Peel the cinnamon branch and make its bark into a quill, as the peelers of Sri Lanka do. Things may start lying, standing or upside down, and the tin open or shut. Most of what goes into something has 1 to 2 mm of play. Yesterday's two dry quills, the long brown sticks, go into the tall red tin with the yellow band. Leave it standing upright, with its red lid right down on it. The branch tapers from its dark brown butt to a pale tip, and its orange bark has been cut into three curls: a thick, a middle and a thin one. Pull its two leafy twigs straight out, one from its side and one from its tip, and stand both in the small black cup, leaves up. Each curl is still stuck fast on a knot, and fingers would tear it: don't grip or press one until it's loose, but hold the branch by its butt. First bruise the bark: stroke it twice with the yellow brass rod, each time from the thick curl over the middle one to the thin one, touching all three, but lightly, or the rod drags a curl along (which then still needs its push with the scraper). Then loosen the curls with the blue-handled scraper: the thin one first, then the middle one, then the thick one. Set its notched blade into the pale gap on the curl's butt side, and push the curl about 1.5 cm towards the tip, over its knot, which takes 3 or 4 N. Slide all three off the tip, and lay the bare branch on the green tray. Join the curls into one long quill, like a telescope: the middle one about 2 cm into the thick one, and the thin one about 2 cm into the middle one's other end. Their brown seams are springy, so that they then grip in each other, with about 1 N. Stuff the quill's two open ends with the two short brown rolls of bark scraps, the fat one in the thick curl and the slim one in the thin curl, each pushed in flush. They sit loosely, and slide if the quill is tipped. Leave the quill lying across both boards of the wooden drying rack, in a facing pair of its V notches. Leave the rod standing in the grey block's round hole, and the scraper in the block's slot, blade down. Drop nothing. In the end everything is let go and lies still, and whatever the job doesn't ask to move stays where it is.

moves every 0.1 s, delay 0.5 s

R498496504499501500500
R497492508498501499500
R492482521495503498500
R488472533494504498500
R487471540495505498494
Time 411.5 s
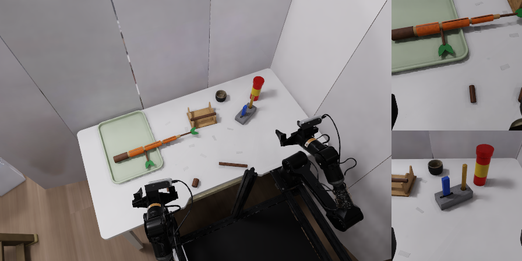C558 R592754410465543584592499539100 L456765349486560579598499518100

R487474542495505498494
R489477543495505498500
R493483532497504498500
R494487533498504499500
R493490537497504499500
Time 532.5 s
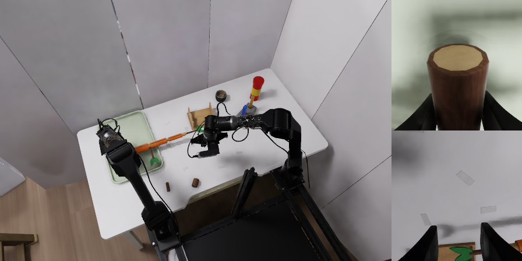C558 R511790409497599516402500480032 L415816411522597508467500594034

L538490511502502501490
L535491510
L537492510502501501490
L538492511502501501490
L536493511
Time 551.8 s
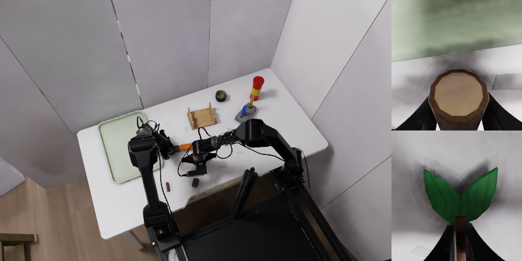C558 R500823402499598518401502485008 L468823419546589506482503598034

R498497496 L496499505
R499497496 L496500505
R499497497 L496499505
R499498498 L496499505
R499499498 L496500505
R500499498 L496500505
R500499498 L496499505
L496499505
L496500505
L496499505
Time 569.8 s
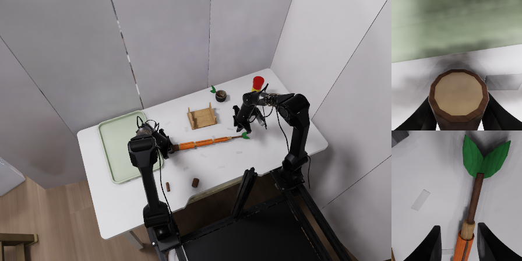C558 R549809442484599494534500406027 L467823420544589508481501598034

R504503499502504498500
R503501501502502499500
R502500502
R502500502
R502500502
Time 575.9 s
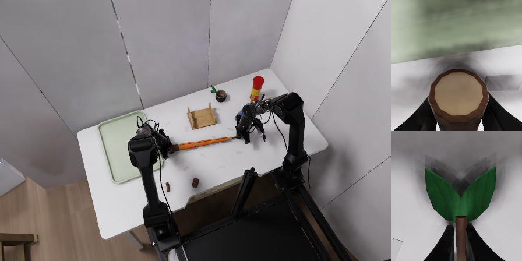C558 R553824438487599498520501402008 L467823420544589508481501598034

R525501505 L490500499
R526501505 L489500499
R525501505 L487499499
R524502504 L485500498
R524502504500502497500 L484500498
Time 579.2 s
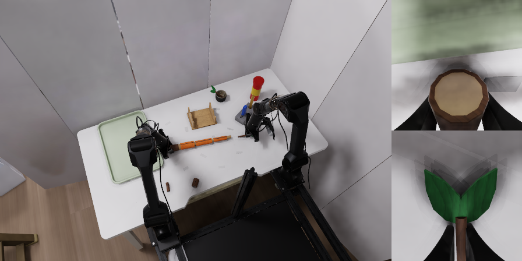C558 R565824441487599498519500402008 L467823421545589508479502598034

R503497501
R503497501
R503497501
R503497501
R502498500
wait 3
R501496500
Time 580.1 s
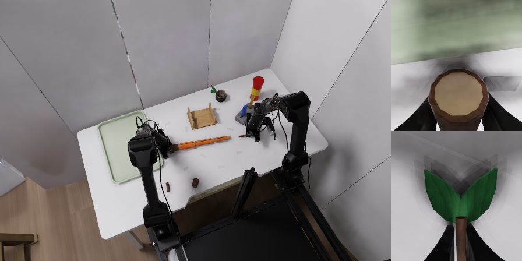C558 R565824441487599498519500402008 L467823421544589508480501598034

R502492500
R501480504501498499500
R499471508503497497500
R494458518506495494500
R490449526508493492500
R484444533510489489493
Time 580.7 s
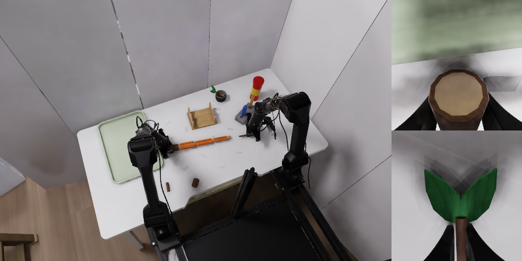C558 R566823441487599498519500402008 L466823421544589508480501598034

R482443536512487487492
R481450538513486486493
R481456539513486486493
R481468539513486486493
R480478539513486486493
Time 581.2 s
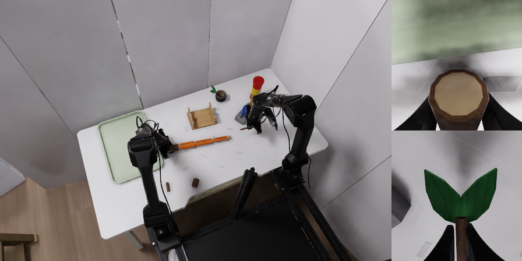C558 R565809446494600503528504404007 L466823421544589508480501598034

R485489527509491490493
R484491528509491490493
R482491532510489489493
R484492526508491491493
R483491528510489490493
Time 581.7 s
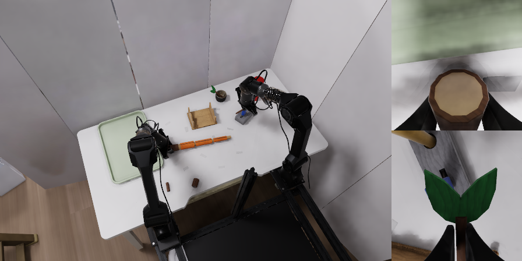C558 R558790462510597521549513414007 L466823421544589508480501598034

R481490532511488489493
R484492526509490491493
R482491529509488490493
R481491532511487488493
R483493525509489491493
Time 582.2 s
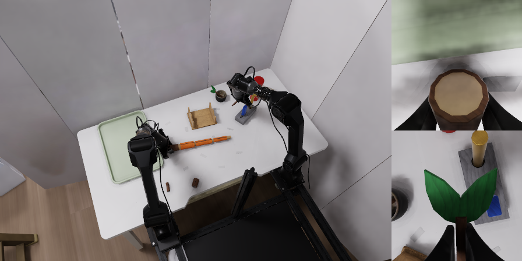C558 R552787474520592534562515423007 L466823421544589508480501598034

R482499528509488490493
R480504533511487489493
R482504527509489491493
R480510526509489491493
R480513526509489492493
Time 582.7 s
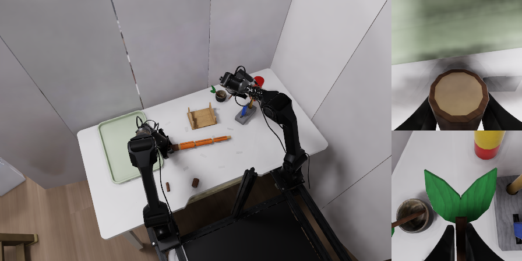C558 R548784484526584547573514434007 L466823421544589508480501598034

R479515527509489492493
R483510519507492495493
R484508516506493497493
R485506514506494498493
R485507515506494498493
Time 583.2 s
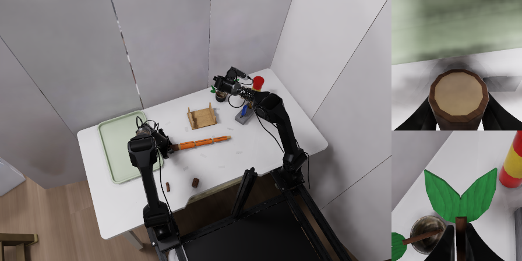C558 R544786494531575559583509445007 L466823421544589508480501598034

R485507513506494498493
R486505511505495499493
R487503509504496499493
R487502508504496500493
R487503508504496500493
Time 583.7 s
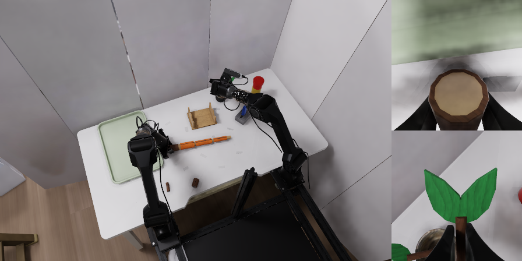C558 R540792502532567567589503455007 L466823421544589508480501598034

R487504508504496500493
R488503507503496500493
R489500504503497501493
R490498503502498502493
R491498502502498502493
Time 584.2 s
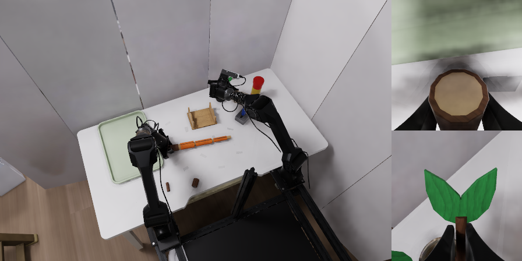C558 R539796506531562572592500460007 L466823421544589508480501598034

R491498502502498502493
R491498501502498502493
R491499501
R492499501
R492499501
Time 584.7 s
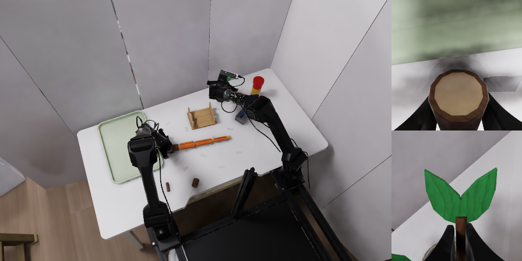C558 R538797507531560573592499462007 L466823421544589508480501598034

R492499501
R492499500
R492499500
R492500500
R492499500
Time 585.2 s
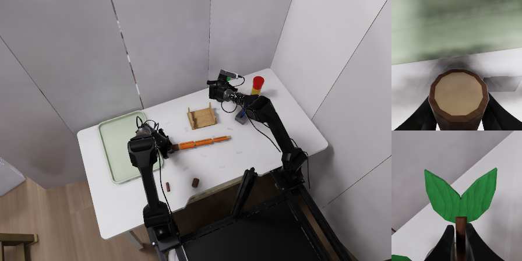C558 R537797508530560574593500462007 L466823421544589508480501598034

R492499500
R492499500
R492499500
R492500500
R493500500
R495500501
R497500501
R497500501
R497500501
R497500501
R497500501
R497500501
R498500501
R498499501
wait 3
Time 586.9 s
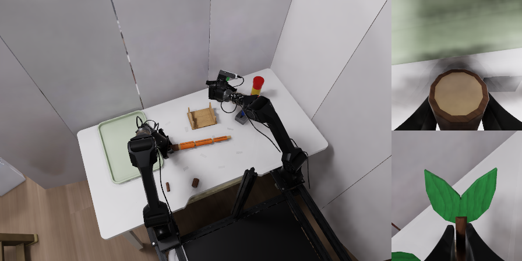C558 R536797507529560575593501463007 L466823421544589508480501598034

hold
R499502500
R500504500
R500508500
R500512500
R501517500
R502522500
R502517499
R502516499
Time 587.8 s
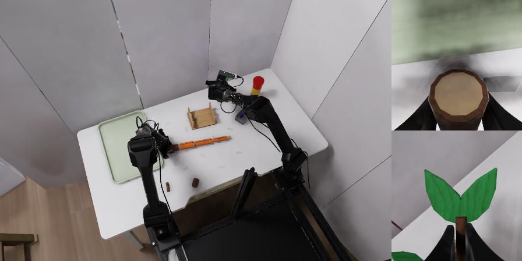C558 R535797508529560575593501464007 L466823421544589508480501598034

R503515499
R503515500
R503512499
R504511499
R504510499
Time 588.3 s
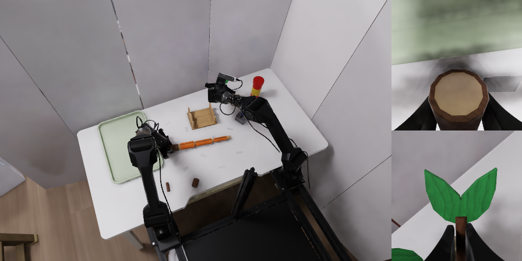C558 R535803508528559575593502464007 L466823421544589508480501598034

R504511500
R504511499
R504510499
R504508499
R505507499
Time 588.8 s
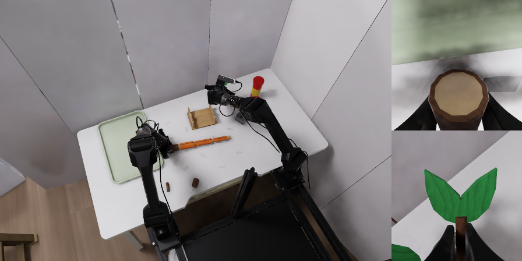C558 R535806508528559576593503464007 L466823421544589508480501598034

R505505499
R504504499499501499517
R504504499499501499517
R505503499499501499513
R505502500
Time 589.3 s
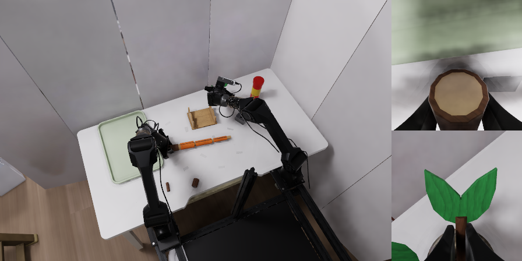C558 R534809508528559576593503464007 L466823421544589508480501598034

R504502500
R504502499
R504502499
R504502500
R504501500
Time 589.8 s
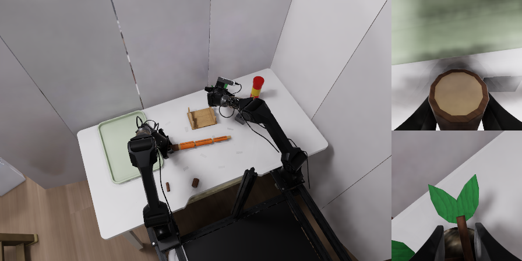C558 R534810508528559576593502464023 L466823421544589508480501598034

R504501500
R504501500
R504501500
R504501500
R503501499
R503501499
R503501499
R503501499
R503501499
R503501499
R502501499
R502501499
R502501499
R502501499
R502501499
R502501499
R502501499
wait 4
R499496497
R497494493
R495486485500501501500
R493480479499501503500
R494475476497503507505
R498474477496505510505
R506477482493509514508
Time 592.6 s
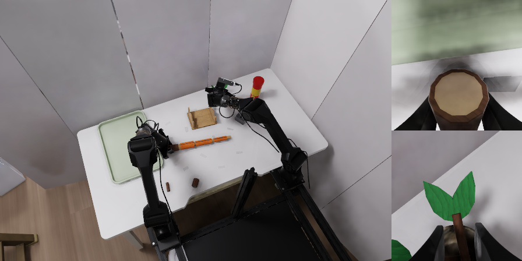C558 R535811508528560575593501464023 L466823421544589508480501598034

R512480486492510516506
R515482489490511517508
R518483492490511518505
R517483493490511519507
R516483493490510519505
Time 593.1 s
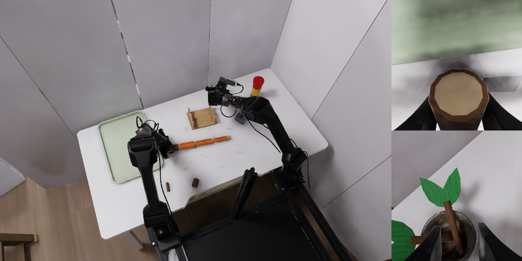C558 R535803500528564571591506459028 L466823421544589508480501598034

R514483493490510519500
R514483494491510519500
R514483493491510519500
R515484493491510519500
R515486493491510519500
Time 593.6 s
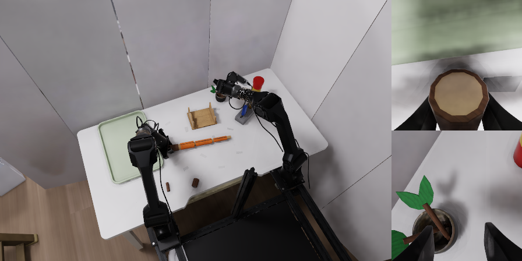C558 R542796496524578558580518443039 L466823421544589508480501598034

R516489493491511519500
R516491493491511519500
R516493493490511519500
R515493493491511519500
R515493493491511519500
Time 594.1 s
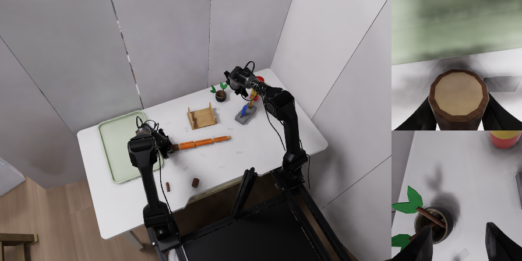C558 R550788492509590543560529426041 L466823421544589508480501598034

R515493494491511519500
R515492495492511519500
R515492494492511519500
R515492494492511519500
R515492494491511519500
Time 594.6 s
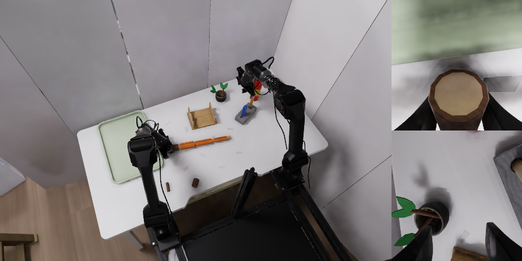C558 R558786489492595529538530412041 L466823421544589508480501598034

R515492494491511519500
R515493494491511519500
R515494495492511519500
R515502495492512519500
R514508495492511518500
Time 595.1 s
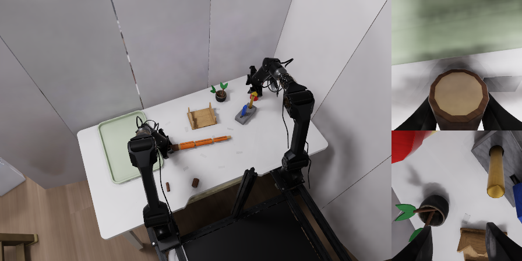C558 R566784486472594520514525404041 L466823421544589508480501598034

R509508496495508513500
R506510498496505510500
R503512499497504507500
R503514499497503506500
R503513499497503506500
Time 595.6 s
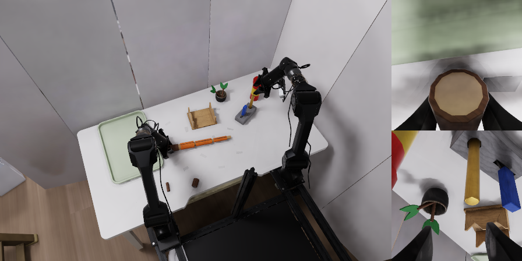C558 R572783484453587515494513401041 L466823421544589508480501598034

R504511501498503505500
R503509502499503504500
R503508502499502503500
R503509502499502503500
R503510501498503503500
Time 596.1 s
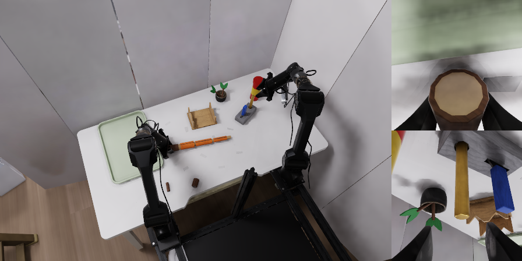C558 R576787481442580513484505401041 L466823421544589508480501598034

R502508501499502503500
R501505502
R500503503
R500503503
R500503503
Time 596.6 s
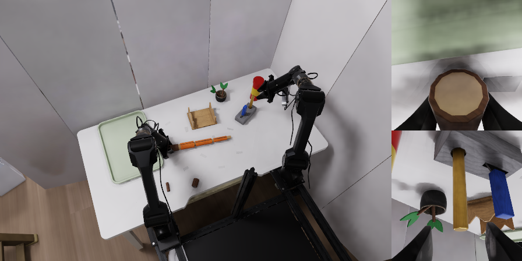C558 R577789481439578513481502402041 L466823421544589508480501598034

R500503503
R500503503
R500502503
R500502503
R501502502
R501502502
R501502502
R500502502
R500502502
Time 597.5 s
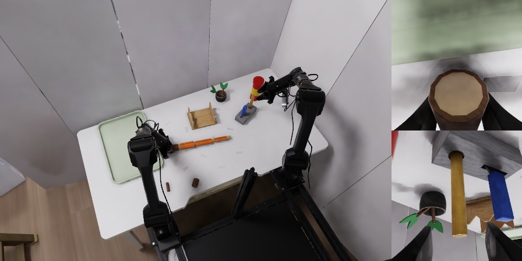C558 R577791480437577513480500402041 L466823421544589508480501598034

R501501502
R501501502
R501501502
R501501502
R501501502
R500501502
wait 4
R497504499
R494508498
